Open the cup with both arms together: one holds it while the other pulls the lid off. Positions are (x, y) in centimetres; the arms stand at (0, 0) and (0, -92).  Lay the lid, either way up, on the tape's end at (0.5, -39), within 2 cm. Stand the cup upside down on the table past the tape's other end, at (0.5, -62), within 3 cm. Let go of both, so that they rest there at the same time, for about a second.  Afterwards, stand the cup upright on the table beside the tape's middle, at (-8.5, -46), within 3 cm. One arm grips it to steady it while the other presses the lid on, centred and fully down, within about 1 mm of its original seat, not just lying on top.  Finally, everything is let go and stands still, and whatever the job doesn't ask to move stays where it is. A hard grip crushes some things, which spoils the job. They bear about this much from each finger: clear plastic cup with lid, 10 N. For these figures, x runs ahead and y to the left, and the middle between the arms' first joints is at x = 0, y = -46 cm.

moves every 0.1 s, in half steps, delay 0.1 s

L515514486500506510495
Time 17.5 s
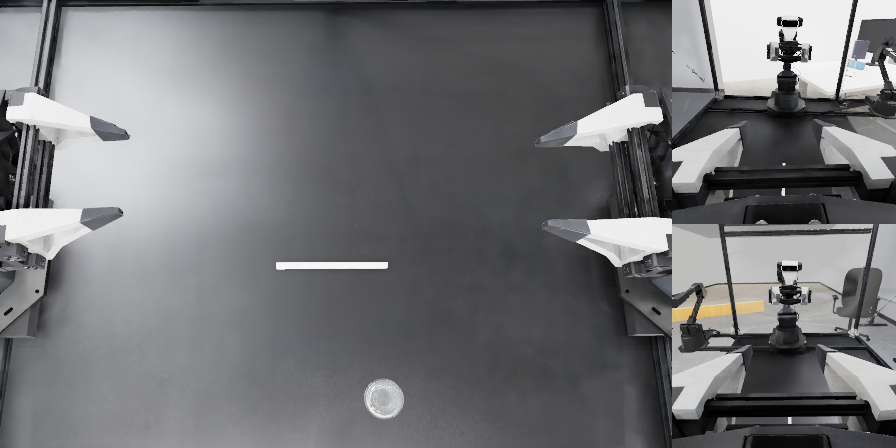C573 R540615291400490500500499600066 L455621296600498503503497400066

L530528475500510517495
L554542450501518530500
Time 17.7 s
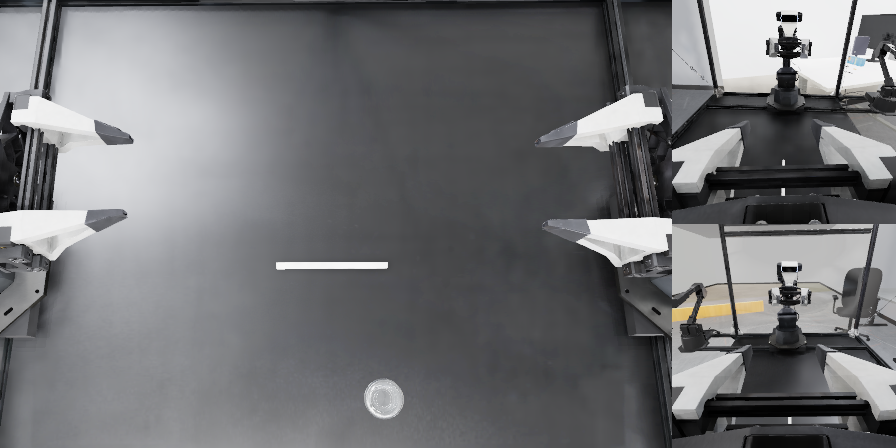C573 R540615291400490500500499600066 L457624295600502502502497400063

L573550434501522540500
L589566418504526549500
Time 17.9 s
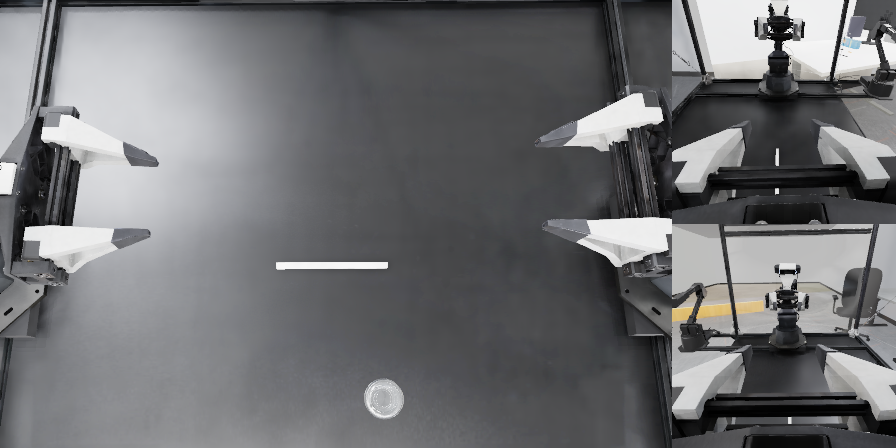C573 R540615291400490500500499600066 L461629291599513497497498400062

L598574412507526553500
L601578412508522555500
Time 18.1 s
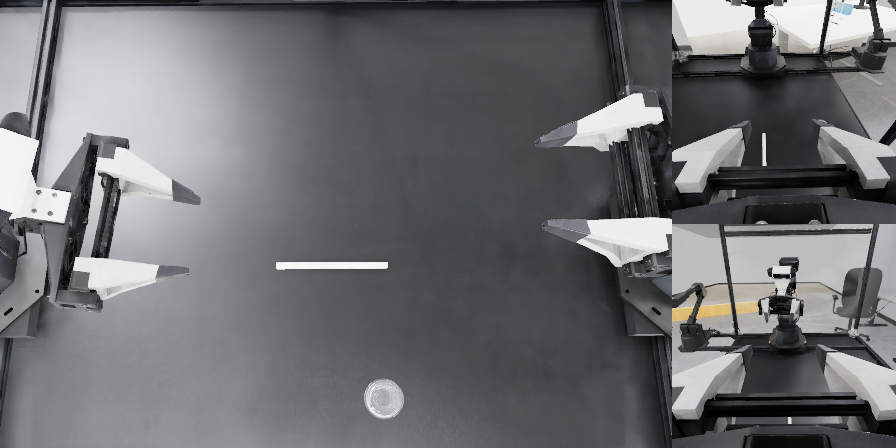C573 R540615291400490500500499600066 L469636284595530489489498401062

L601582412511520554500
L600584413514518554500
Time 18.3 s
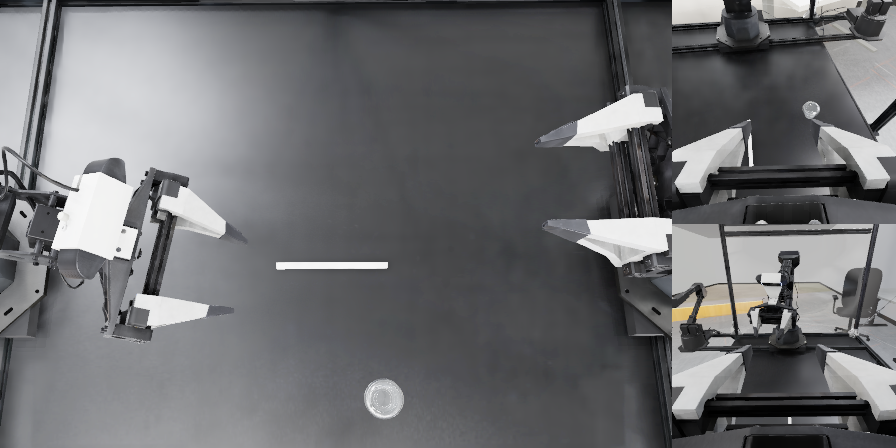C573 R540615291400490500500499600066 L478645276587547484483498402062

L601582415515518552500
L600584416515516552500
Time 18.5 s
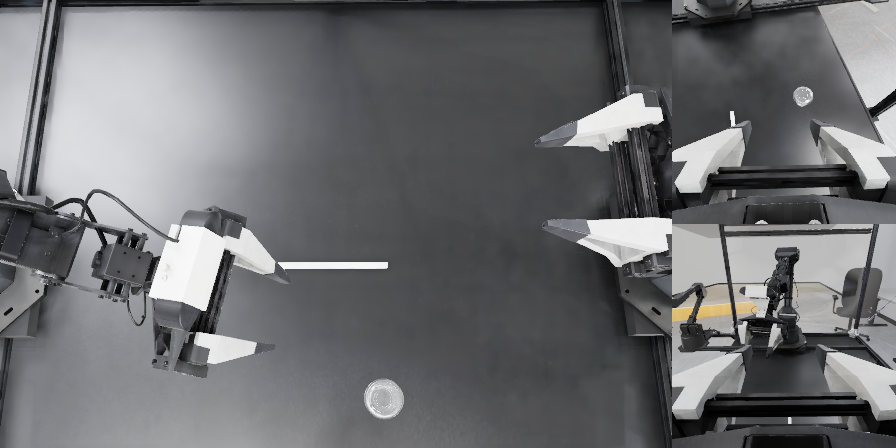C573 R540615291400490500500499600066 L487655268576563482477500403062

L598586420513512551500
L586580429512510542500
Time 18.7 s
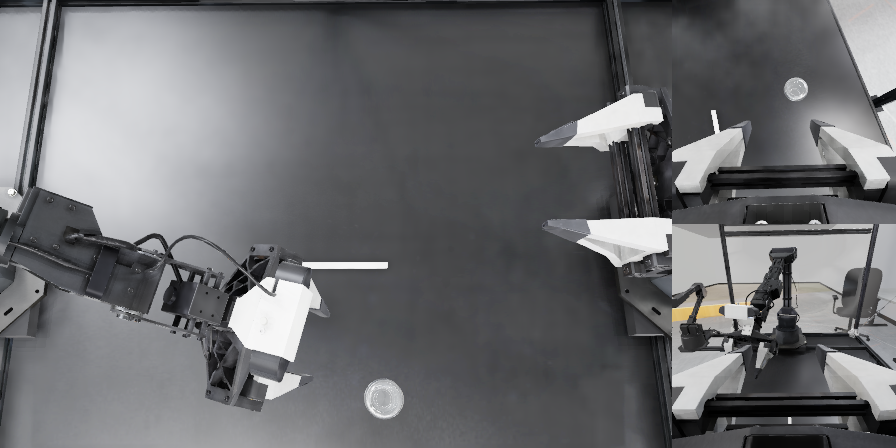C573 R540615291400490500500499600066 L495665262562576483473500404062

L577570439511508537500
L559548458507506525500
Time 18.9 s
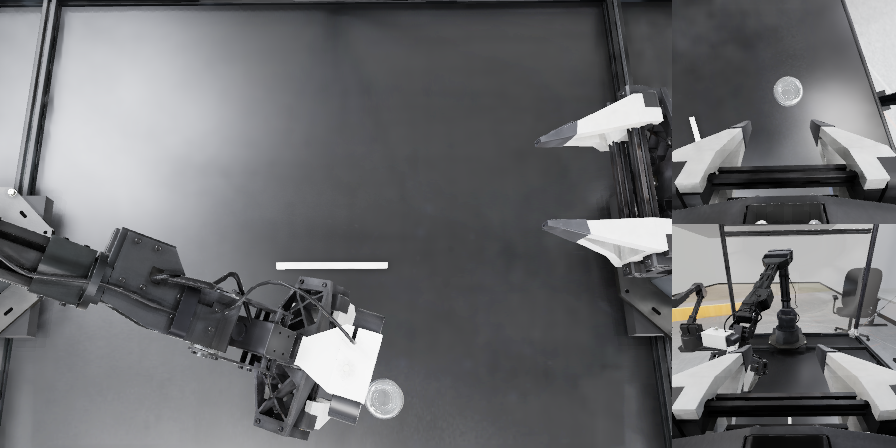C573 R540615291400490500500499600066 L502674256549586485470500405062

L544530472504504515500
L527502482
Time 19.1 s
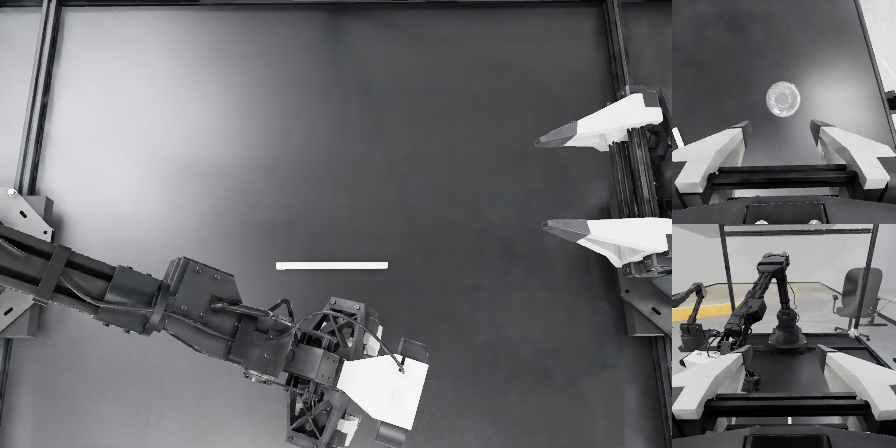C573 R540615291400490500500499600066 L506682253541590486469500405062

L518482488
L513468492497500493500
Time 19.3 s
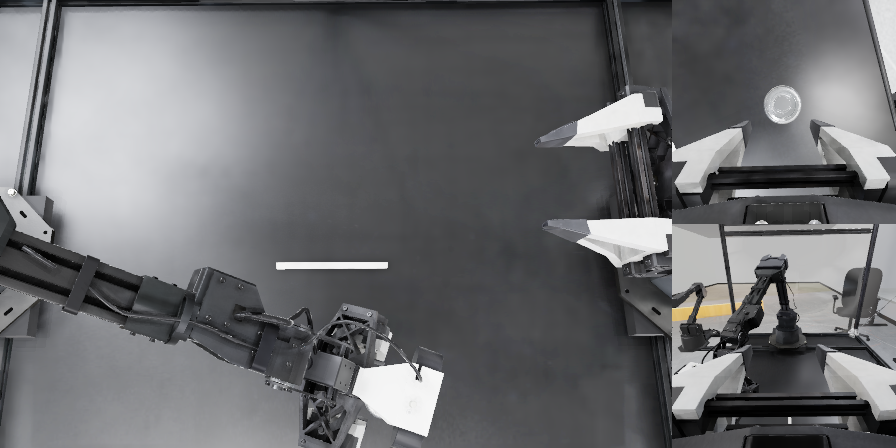C573 R540615291400490500500499600066 L507685252538592487468500405062

L510466492499500492500
L510466492499500492500
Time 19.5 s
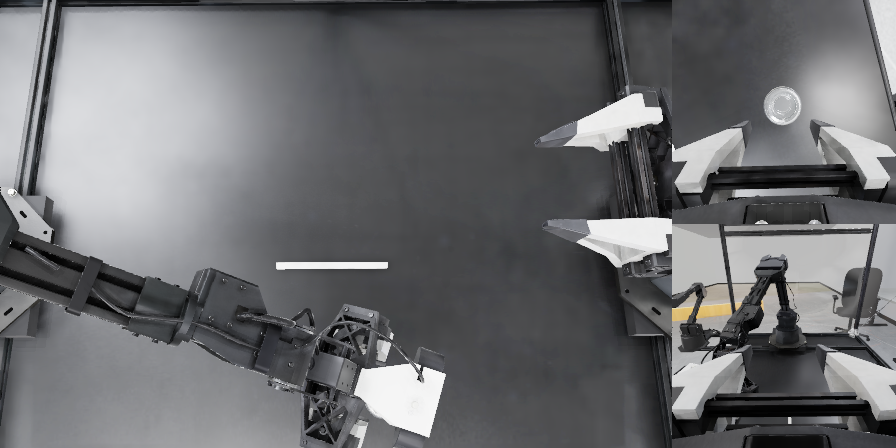C573 R540615291400490500500499600066 L507685252538592487468500405062

L509468491497500493500
L509468491497500493500
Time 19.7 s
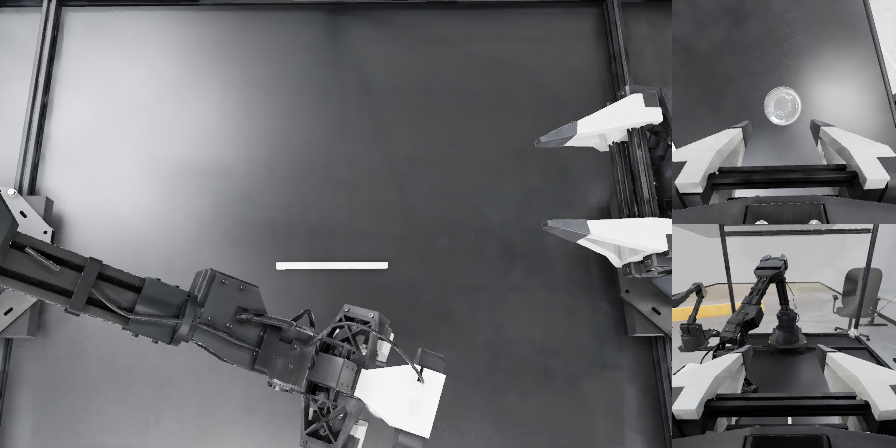C573 R540615291400490500500499600066 L508684252538592487468500405062

L508472496497498493500
L504478498
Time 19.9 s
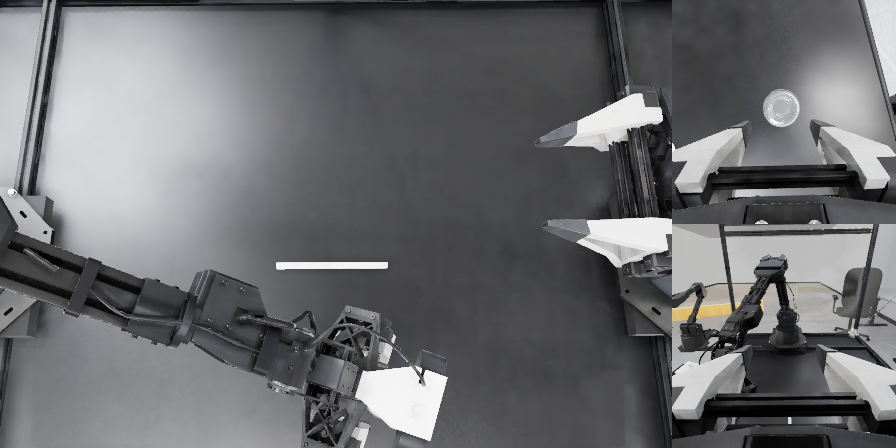C573 R540615291400490500500499600066 L508683252539591487468500405062

L504484498
L503492500
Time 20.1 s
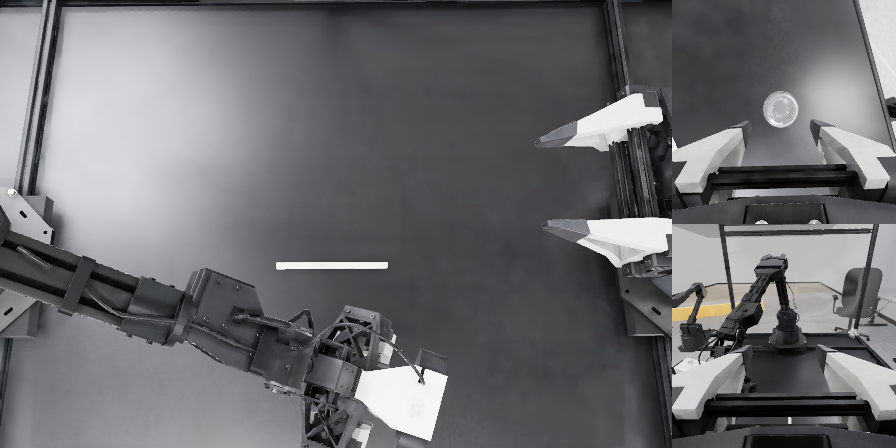C573 R540615291400490500500499600066 L508682251540591487468500405062

L503496500
hold
